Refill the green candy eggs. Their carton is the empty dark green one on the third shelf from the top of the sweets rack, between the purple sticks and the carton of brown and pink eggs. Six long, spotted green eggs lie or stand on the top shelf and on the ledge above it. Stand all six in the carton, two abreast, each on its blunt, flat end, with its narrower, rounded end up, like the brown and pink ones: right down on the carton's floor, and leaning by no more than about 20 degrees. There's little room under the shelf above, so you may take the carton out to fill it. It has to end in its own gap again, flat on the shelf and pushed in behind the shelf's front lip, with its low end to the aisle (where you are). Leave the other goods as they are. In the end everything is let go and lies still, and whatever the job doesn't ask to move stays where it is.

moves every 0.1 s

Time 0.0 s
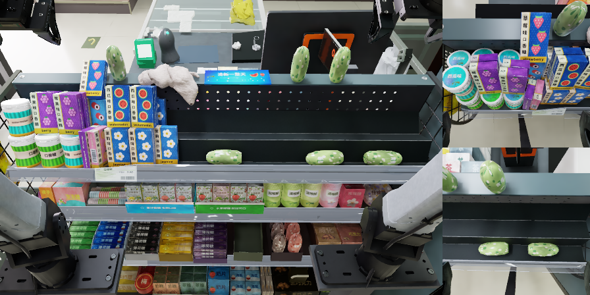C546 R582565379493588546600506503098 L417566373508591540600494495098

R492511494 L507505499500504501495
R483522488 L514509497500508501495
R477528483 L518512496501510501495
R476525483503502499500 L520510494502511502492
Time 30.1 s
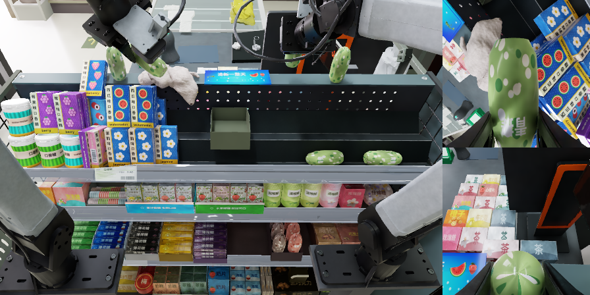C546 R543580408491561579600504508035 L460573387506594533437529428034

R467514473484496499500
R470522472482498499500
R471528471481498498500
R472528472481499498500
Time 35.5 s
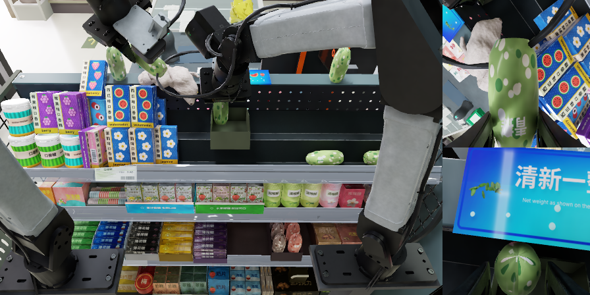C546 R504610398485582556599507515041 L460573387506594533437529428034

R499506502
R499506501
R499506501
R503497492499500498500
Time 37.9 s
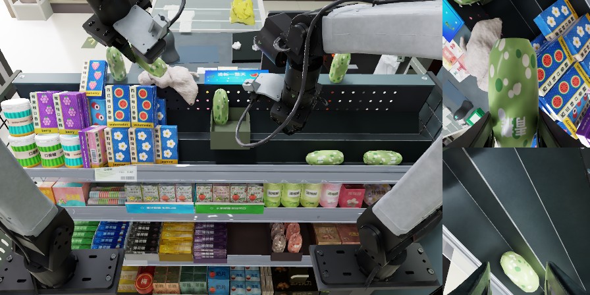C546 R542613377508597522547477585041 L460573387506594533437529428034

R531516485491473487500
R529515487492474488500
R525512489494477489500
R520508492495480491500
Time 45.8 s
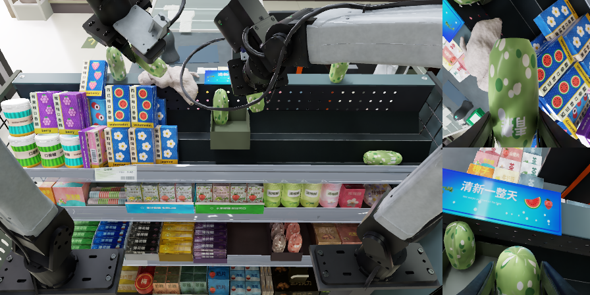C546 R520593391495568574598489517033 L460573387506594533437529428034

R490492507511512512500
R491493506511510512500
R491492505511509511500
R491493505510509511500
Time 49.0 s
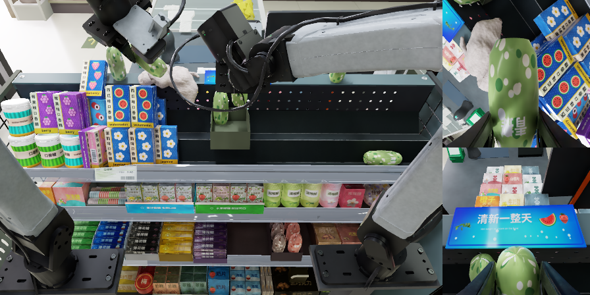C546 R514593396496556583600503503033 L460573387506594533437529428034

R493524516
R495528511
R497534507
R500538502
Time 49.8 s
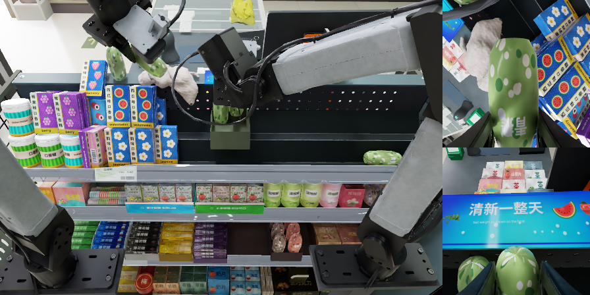C546 R513603399496555583600504503033 L460573387506594533437529428034

R503527497497499497500
R503523498497500497514
R502520498497500497507
R502519498497500497500
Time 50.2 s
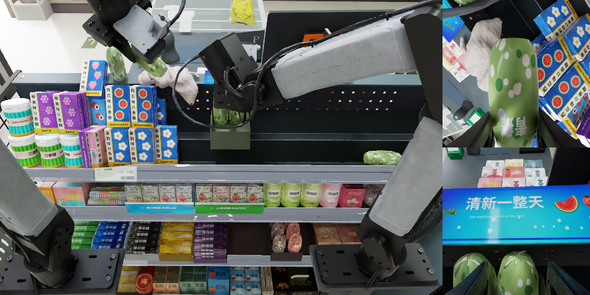C546 R513605399495555583600504503043 L460573387506594533437529428034

R503519498497500497500
R503519498497500497500
R503519498496500497500
R503518497496500497500
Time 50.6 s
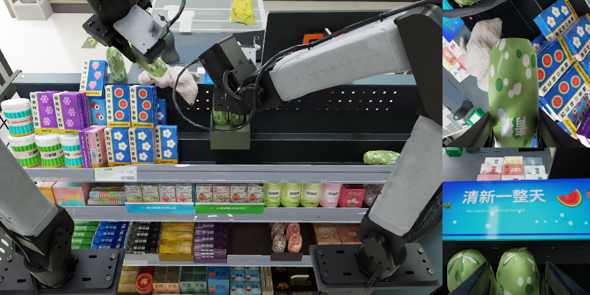C546 R513608398496556583600502503041 L460573387506594533437529428034

R505508488497500497500
R507499478497501497500
R509488475 L501501500
R508475475500500500500 L502501499
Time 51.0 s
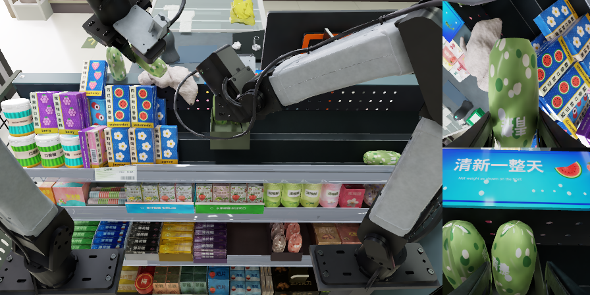C546 R514609394497559580600499504041 L460573387506594533436529428034

R519468483502501502504 L506503498501502503500
R529468487502502502500 L510504496502504505500
R538473491501502500506 L515507494503506509500
R541477493 L517510494505507512500
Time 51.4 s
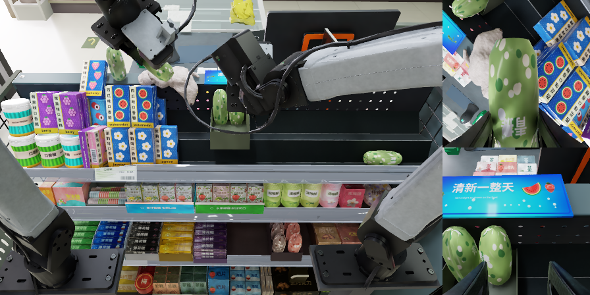C546 R521600390497557582600503502046 L465574385504594534430527434034

R541482497499500498505 L520512493506508514500
R539485498499498498500 L521513494507508516500
R538487500498497498500 L521513495508507516500
R538487501498496498500 L521514497509507517500
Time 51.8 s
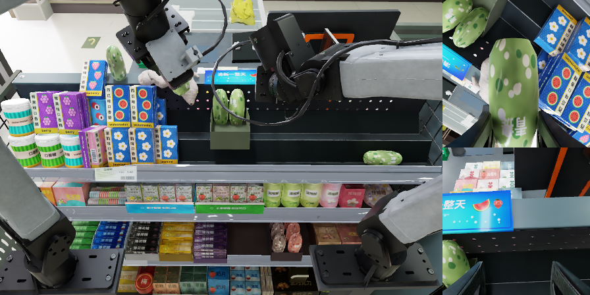C546 R536595391499556583600503499049 L475577380497592539418520446034

R536487503498495499505 L521515497509506517500
R535487503499495499505 L521513498509507517500
R533488503499494499500 L521513498509507517500
R531487503499494499500 L520512497510507517500
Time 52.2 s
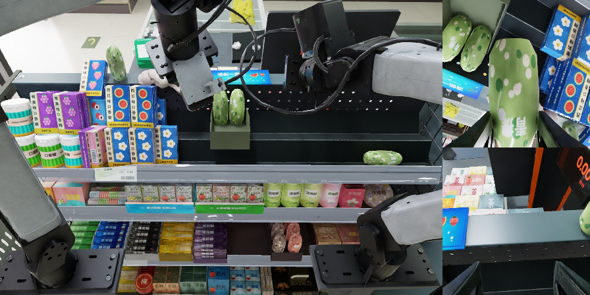C546 R548591393501556583600502497054 L484580378489588545411511457034

R530486504499493499500 L521511497510507518500
R529485505499493499500 L522509497510507517500
R526483505499493500500 L520507499510506516500
R520480506501492500500 L517503500510505514500
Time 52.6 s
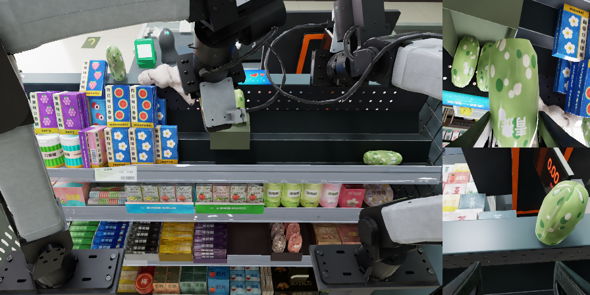C546 R561591395502559581600501496054 L494585374482583553405499469034

R513476506502492501500 L512499501510504512500
R504478504503493501500 L504497502508502509500
R502479504503494501500 L502498503506501508500
R503481503503495501500 L501498502506501508500
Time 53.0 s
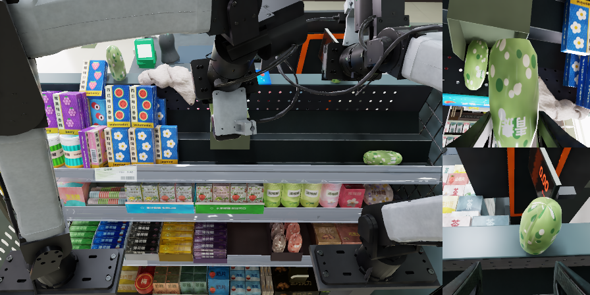C546 R567588397500560580600501500054 L500586373479578559404493474034

R507481504503496501500 L503499502505502508500
R506482504503496500500 L502500500505502508500
R504483504503496500500 L502499501504502507500
R503484504503496500500 L501498501504502507500
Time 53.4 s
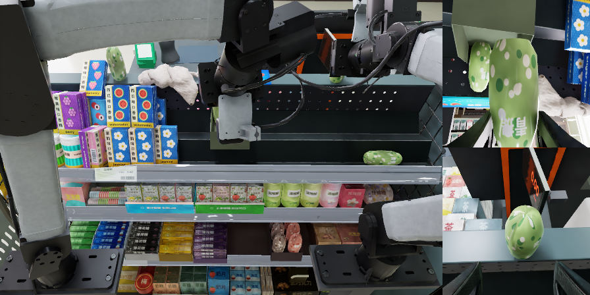C546 R570587397500559580600501500054 L502586372478576562403490477034

R503484504503496501500 L502498502504502507500
R503483504503497501500 L501499501504502507500
R500484503503497501500 L499499502504501507500
R498485503503497501500 L497498502503500506500
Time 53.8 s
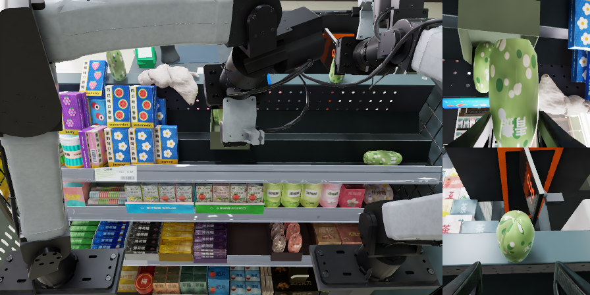C546 R572586398499559581600501500054 L504587372477574563403489478034

R497486502503497500500 L495497503503500505500
R498486502503497500500 L495497503503500505500
R498486502503498500500 L495497503503500505500
R498486502503498501500 L495497503502500505500
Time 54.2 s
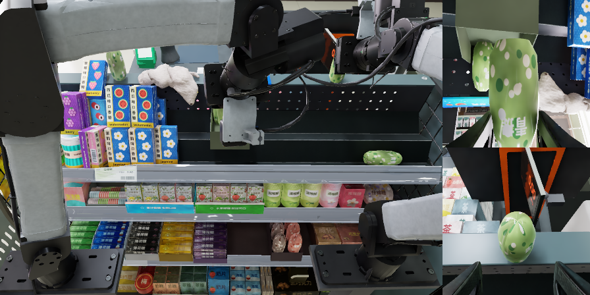C546 R572585398498559581600501502054 L504586372476573564403487478034

R498488502503498501500 L496498502502500504500
R499492501 L497499501
R499496499 L498499500
R499497499
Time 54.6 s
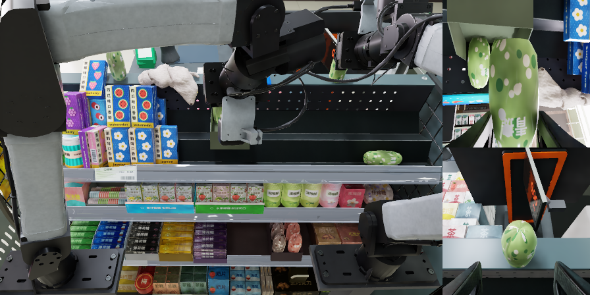C546 R571583399496558582600502503054 L503586372474571565404485478034

R500497499
R500497499
R500497500
hold
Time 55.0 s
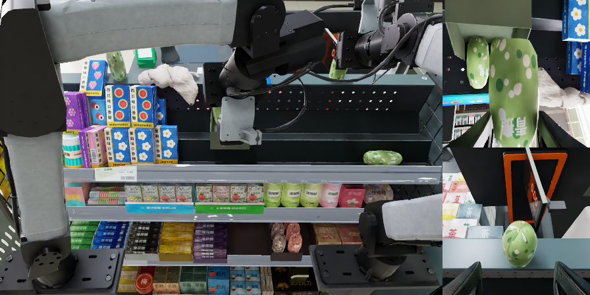C546 R571582399496557582600502503054 L503586372474571565404484478034

hold
hold
hold
R500501502 L504502507502499500500
R501502505 L507502513504498500500
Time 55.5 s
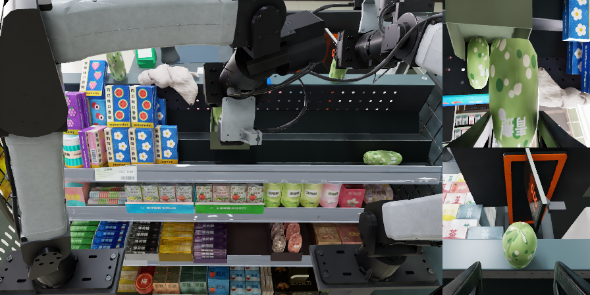C546 R571582399496557582600502503054 L503586373473571565404484478034

R501503507 L509504519506497500500
R502504510 L511504522507496499500
R502506512 L510504526508495499500
R502506513 L510503529509494499500
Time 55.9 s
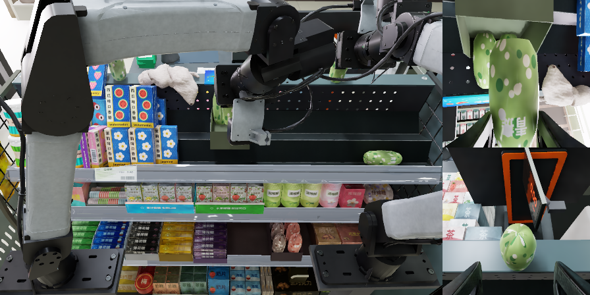C546 R572584400497558581600502503054 L507589377470567568405483476034

R501505513 L510504531509494499500
R500505513 L511504530510494499500
R500506514 L511505529509494498500
R500506514 L511507528509494497500
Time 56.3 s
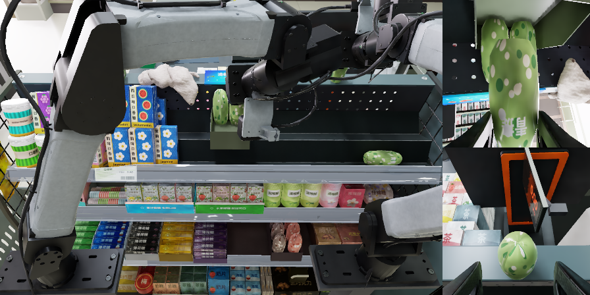C546 R572585403497558581600502503054 L511592384467562571406483471034

R500507513 L508511524507495496500
R500507513 L505516520505496495500
R500507512 L502518514504497495500
R500507512 L499521510503497497500
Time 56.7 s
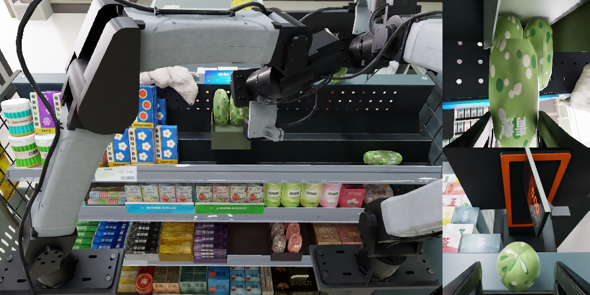C546 R572587406497558582600502503054 L513596388466560572406486469034

R500506509 L499518507502498498500
R501506508 L500515505502498497500
R501506507 L500515505502498498500
R500507507 L499516504501498498500
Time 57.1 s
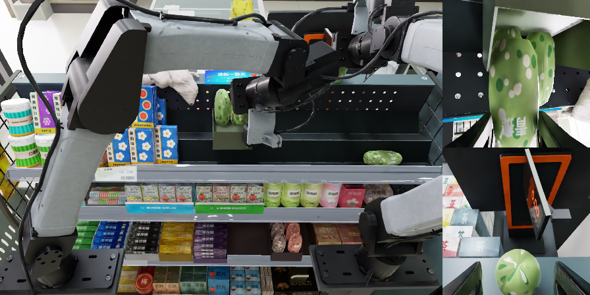C546 R572587407497557582600502503054 L513600389466560573406486468034

R500507506 L499513504
R500508506 L498513503
R500508506 L498513503
R500508506 L498513502500498499500
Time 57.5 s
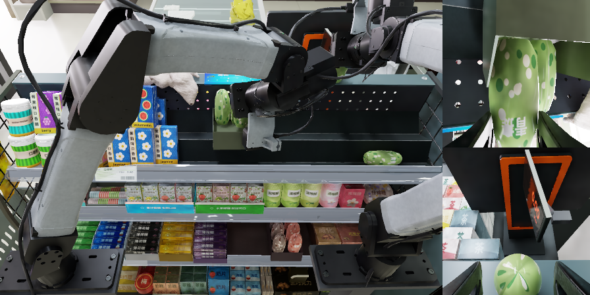C546 R572587408497557582600502503054 L513602389467560573406486468034

R500508505 L497512502
R500508504 L497511501500498500500
R500508503499500500495 L497510501500498500514
R500508503499500500495 L497509502500498500507
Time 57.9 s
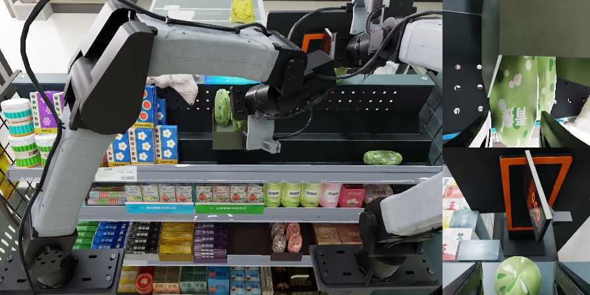C546 R572588408497557582600502503051 L513603389466560573406485468041

R500508503499500500492 L497507502
R500508503499500500492 L497507501
R500508503499500500492 L497506501
R500507502499500500492 L497506502
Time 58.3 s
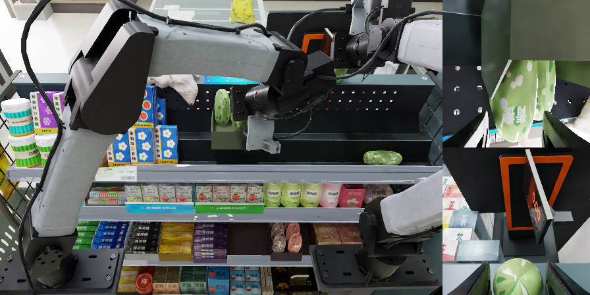C546 R572588409497557582600502503040 L513604389466560572406485468042

R500505500499500500492 L497506502
R500504499499500500492 L497505501
R500504499499500500492 L498503502
R500504499499500500492 L499500502
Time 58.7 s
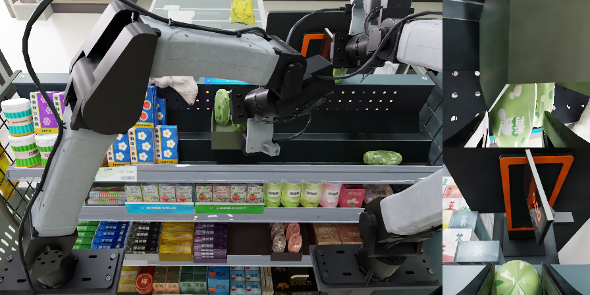C546 R572588409497557582600502503034 L512605388465560572407485467042

R500504499499500500495 L499499502
R500504499499500500495
R500504498499500500506
R500504498
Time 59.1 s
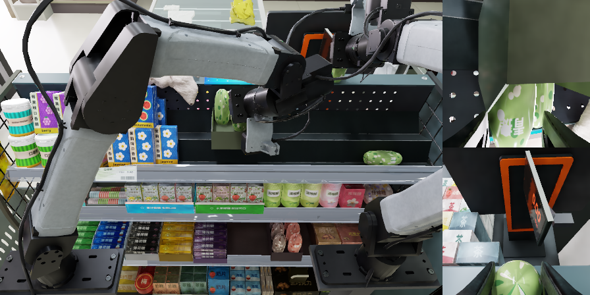C546 R572588410497556583600502503034 L512606389465560572407486467042

R500504498
R500504498
R500504498
R500504498
R500504498
R500504498
R500504498
R500504498
R500504498
R500504498
R500504498
R500500496497500500500 L500492491500499500500
R500497494495500500500 L500486481499498501500
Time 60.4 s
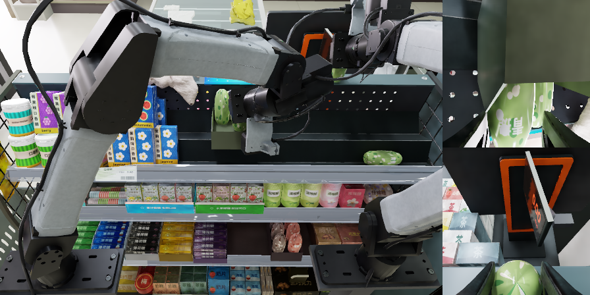C546 R572588410497556583600502503034 L512605389465560572407485466042

R500490494496501500500 L502480478500496497500
R499484495497501500500 L505477477501495493500
R494480495 L498480480502492489500
R490476496 L490479485503489485500
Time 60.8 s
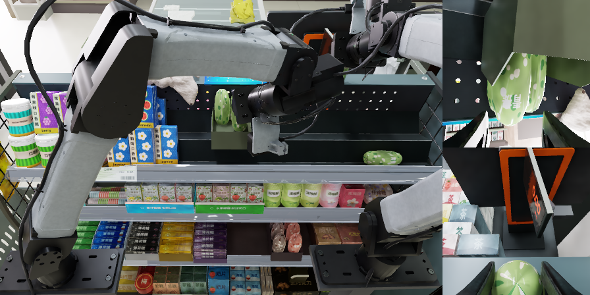C546 R571589408497561579600502503034 L513601384464561571408491461042

R485474494502500500500 L484477488503486481500
R481473493503500501500 L480475488503485477500
R480471492503501502500 L478477490503484475504
R480469493504502502500 L477482494502483475500
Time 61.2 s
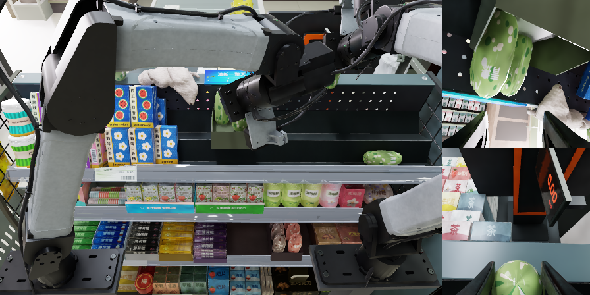C546 R565589404495566575600501505034 L506595381465563569414509449044

R481467494505503502500 L480486498503482474505
R482465495506504502500 L481488501503482473500
R483461497508504502500 L482489501503482472500
R483459498509505503500 L482488502503483472500
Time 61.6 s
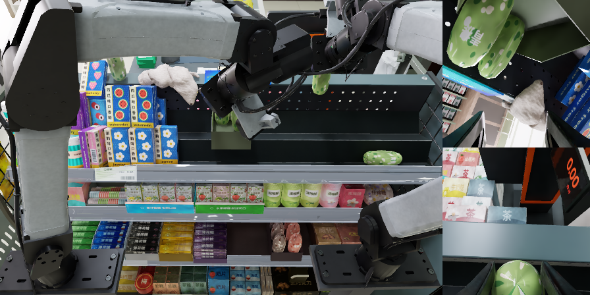C546 R558589399495570571600500507034 L497592382466568565429527435047

R483460498509505503500 L484487502504483471500
R482462498509505503500 L484488502504483471500
R482464499508505503500 L485488502504483471500
R482465499508505503500 L486488503504483471500
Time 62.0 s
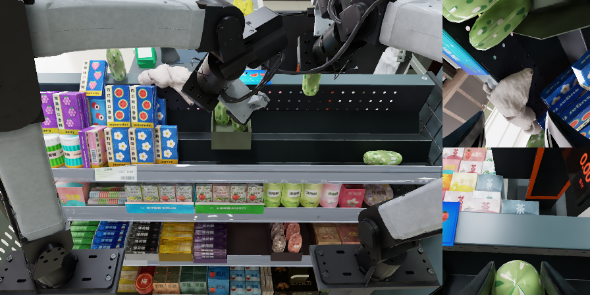C546 R552587396496572569600500507034 L488590383470572563448543426047

R482467500508505504500 L486488504504484471506
R481471501507505504500 L486489504505484471506
R480474501506505504500 L486489504505484471500
R479476502506505503500 L488488504505484470500
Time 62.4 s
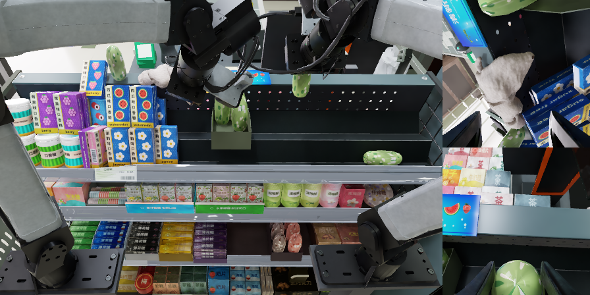C546 R545586393496573568600499507034 L480589384475575561472555421052

R479476502507505504500 L488488505505484470500
R479476503507505504500 L488489505505484470500
R479476503507505504500 L488490505506484470500
R478476504507505505500 L489490506506485470500
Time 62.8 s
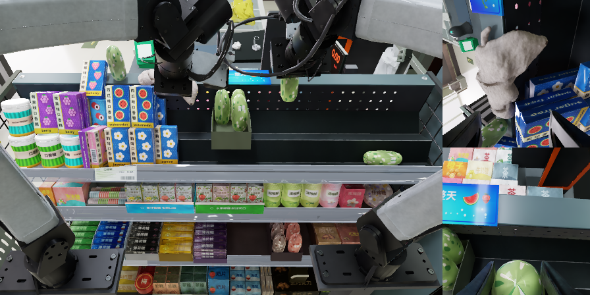C546 R538587390497575566600498507034 L473588385481577560500562421052

R477477503506505505500 L490489507506485470500
R477478503506505505500 L490488508506485470500
R476478503506505505500 L491488508507485470500
R477478502506505505500 L490489508507485471500
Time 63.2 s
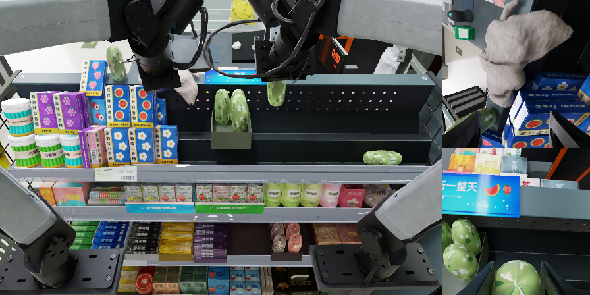C546 R531588388497577563600498507034 L465587387487578561527562426052

R477479502506506505500 L490489508507485471500
R476479502506505505500 L490489509508485470500
R476480502506505505500 L490489509508485470500
R476480502506505505500 L491489510508486470500
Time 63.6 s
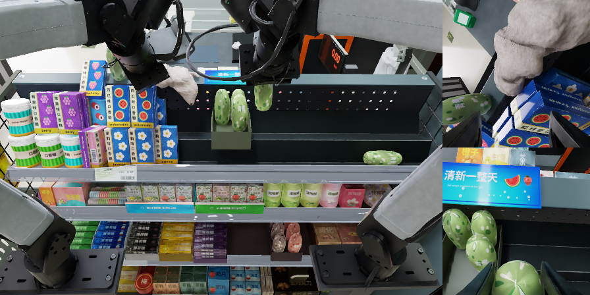C546 R524589385498579561600498506034 L458588388492578562552556436052

R475480502505505505500 L492487511509486470500
R475480502505505505500 L491488511509486470500
R475481503505505506500 L491487511510486471500
R476483503505505505500 L491486511510486471500
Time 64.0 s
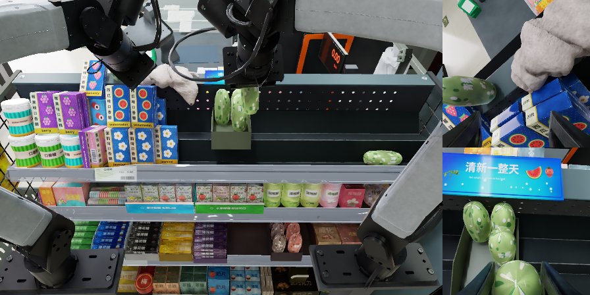C546 R518590383498581559600498506034 L452589390497576565574545450052

R477485505505505505500 L492486512510486471500
R476487507505504505500 L491486512510486471500
R478490510505504505500 L490485512511486471500
R478491512505504506500 L490485512511486471500
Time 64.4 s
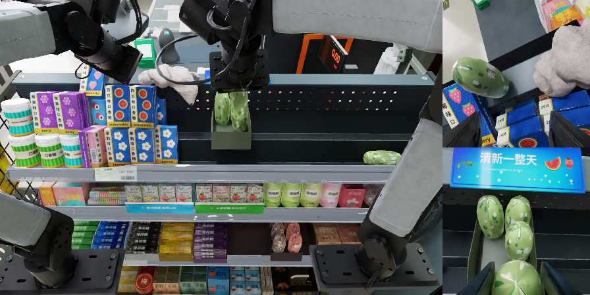C546 R512593383500582557600497504034 L446589392500574568590530468052

R482487512506503506500 L498485509510492477500
R482487513506503506500 L499484510510493479500
R481486514506502507500 L500485509510494480500
R479487514506502507500 L497485509509493481500
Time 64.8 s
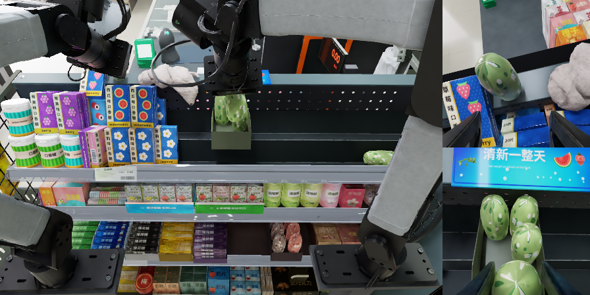C546 R510595384501583556600496503034 L443589394503571570597516480052

R482486513506502507500 L500485507509496485500
R482485512506502508500 L503485506509497487500
R481484512506502508500 L503485506509497487500
R480485513506501508500 L500486506508496487500
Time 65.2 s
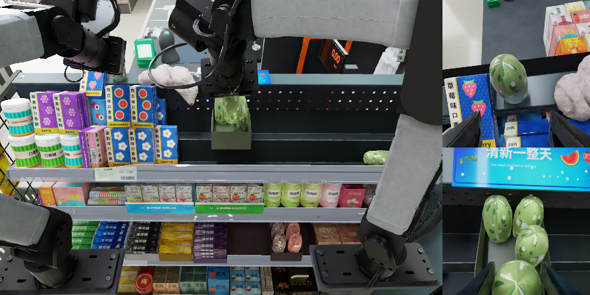C546 R509597385502584555600496503034 L441589395504569572599507488052

R479487514506501508500 L498486507508496487500
R480488513505501508500 L498486507509496487500
R481485512506501508500 L502486506508498489500
R483482511506501508500 L505487504508500491500
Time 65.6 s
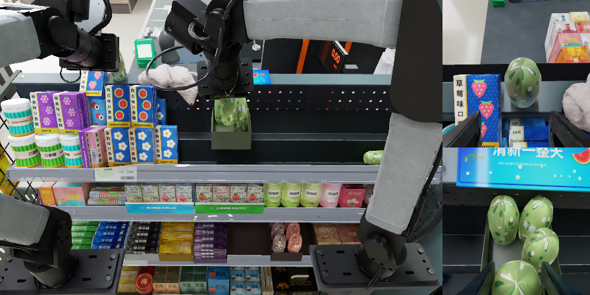C546 R507599386502584554600496503034 L439589396504568573600500494052

R484480511506501508500 L507486504508502493500
R485480511506501508500 L507486503507502495500
R486481510506501507500 L506486503507502495500
R487483509506502507500 L506486503507503496500
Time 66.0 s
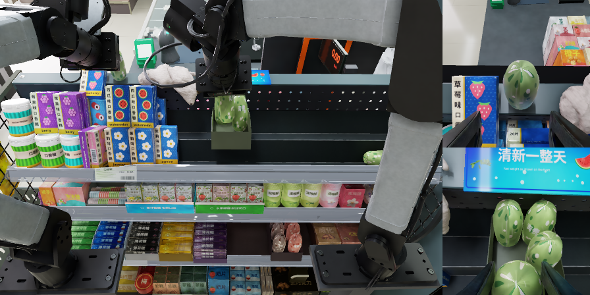C546 R506597387500584555600498503034 L439588397506566575600498494052

R489485508506502506500 L506487503506502496500
R492490506504501504500 L504492502504502498500
R496495503503501502500 L502497502
R499497502
